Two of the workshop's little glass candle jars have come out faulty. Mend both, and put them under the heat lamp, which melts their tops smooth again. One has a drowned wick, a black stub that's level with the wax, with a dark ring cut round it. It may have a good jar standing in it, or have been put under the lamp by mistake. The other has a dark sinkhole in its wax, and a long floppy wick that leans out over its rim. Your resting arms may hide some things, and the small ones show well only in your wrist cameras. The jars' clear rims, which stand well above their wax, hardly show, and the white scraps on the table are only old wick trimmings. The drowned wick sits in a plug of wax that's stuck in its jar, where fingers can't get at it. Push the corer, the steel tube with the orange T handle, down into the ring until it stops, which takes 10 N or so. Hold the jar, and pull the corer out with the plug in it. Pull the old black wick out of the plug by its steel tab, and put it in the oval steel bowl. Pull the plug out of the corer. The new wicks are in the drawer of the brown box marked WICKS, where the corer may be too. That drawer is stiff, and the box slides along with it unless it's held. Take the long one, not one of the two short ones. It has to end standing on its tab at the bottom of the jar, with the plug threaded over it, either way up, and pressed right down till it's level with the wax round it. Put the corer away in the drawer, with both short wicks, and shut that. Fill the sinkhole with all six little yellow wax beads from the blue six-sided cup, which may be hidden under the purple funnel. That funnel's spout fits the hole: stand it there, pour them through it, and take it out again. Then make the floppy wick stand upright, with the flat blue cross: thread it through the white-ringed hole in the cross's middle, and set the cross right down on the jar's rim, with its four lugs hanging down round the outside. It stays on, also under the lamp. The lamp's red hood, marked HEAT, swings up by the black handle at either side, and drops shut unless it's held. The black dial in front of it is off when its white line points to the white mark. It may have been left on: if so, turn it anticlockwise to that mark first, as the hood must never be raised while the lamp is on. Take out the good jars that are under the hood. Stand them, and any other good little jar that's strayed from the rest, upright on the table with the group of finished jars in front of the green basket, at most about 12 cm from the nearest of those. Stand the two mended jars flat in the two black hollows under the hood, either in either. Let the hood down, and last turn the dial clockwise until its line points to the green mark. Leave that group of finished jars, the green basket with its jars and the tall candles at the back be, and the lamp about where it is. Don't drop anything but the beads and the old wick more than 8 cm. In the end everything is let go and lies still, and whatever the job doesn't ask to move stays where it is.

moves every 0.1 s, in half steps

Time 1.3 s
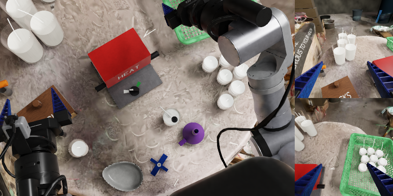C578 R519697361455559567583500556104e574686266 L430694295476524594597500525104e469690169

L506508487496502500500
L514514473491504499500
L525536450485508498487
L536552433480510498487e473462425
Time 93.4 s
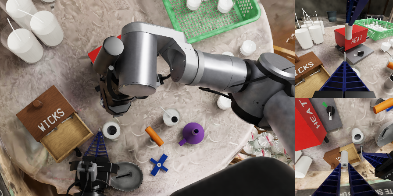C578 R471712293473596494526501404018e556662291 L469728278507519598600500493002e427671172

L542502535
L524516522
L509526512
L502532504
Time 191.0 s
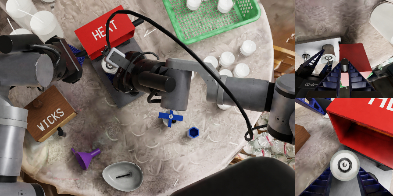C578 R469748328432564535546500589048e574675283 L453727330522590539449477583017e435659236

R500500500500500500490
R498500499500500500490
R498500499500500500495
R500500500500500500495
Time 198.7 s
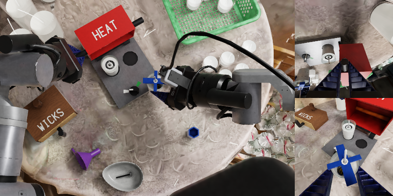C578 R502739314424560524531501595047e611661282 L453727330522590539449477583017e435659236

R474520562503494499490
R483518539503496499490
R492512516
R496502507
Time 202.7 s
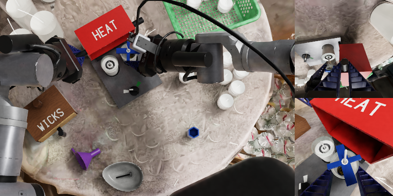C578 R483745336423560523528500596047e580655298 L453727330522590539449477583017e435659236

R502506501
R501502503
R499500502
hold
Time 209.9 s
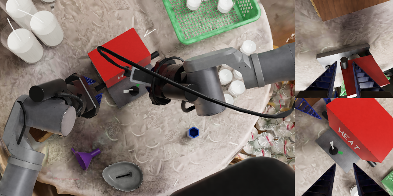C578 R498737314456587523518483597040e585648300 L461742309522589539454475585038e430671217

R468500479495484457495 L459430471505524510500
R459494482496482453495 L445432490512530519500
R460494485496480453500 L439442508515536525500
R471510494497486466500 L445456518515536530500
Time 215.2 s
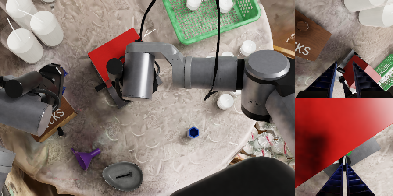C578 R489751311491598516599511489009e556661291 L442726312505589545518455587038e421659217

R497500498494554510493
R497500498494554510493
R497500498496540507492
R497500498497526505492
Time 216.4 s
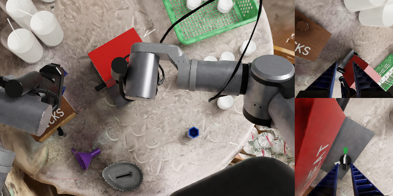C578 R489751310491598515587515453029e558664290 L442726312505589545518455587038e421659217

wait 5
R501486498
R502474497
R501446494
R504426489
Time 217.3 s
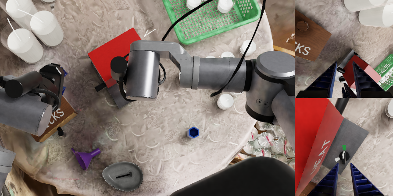C578 R490743309492599515587514453029e560662292 L442726312505589545518455587038e421659217

R513424466
R525436443
R525460443
R521476454
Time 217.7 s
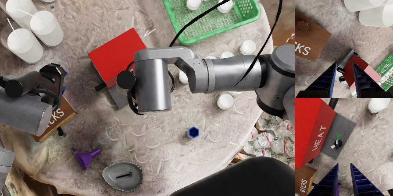C578 R494732299491598515587515453029e566661294 L442726312505589545518455587038e421659217

R512488477
R502496492
hold
hold
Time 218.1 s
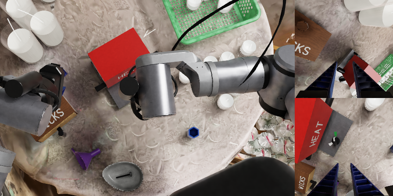C578 R495731297491598515587515453029e567661294 L442726312505589545518455587038e421659217

hold
hold
hold
hold
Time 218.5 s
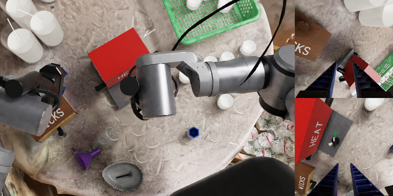C578 R495731297491598515587515453029e567661294 L442726312505589545518455587038e421659217

hold
hold
hold
hold
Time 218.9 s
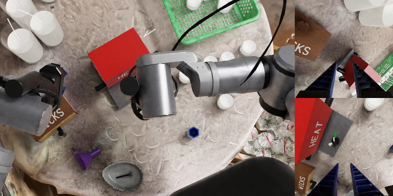C578 R495731297491598515587515453029e567661294 L442726312505589545518455587038e421659217

hold
hold
hold
hold
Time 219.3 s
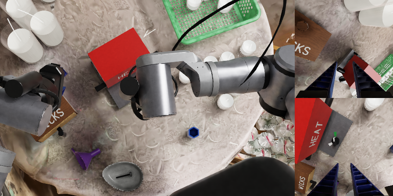C578 R495731297491598515587515453029e567661294 L442726312505589545518455587038e421659217

done
